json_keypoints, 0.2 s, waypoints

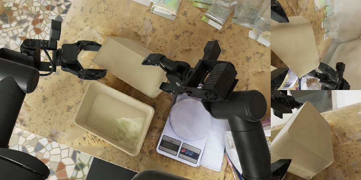R 378 114 163, 7 71 -70, -26 -66 -70, 108. L 379 258 151, 39 -86 -33, -79 -49 37, 108. Camera 149 78 845, 23 9 -97, 36 -93 0
{"right": {"points": [369.3, 28.7, 247.0, 394.2, 156.8, 208.5, 361.1, 72.1, 118.4]}, "left": {"points": [332.3, 361.8, 190.3, 328.4, 226.8, 174.7, 429.4, 289.9, 127.7]}}

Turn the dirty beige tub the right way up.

{"right": {"points": [369.6, 40.0, 253.8, 390.4, 169.8, 219.0, 351.0, 88.6, 128.1]}, "left": {"points": [326.2, 358.2, 206.3, 318.0, 223.3, 191.5, 412.8, 284.7, 131.5]}}
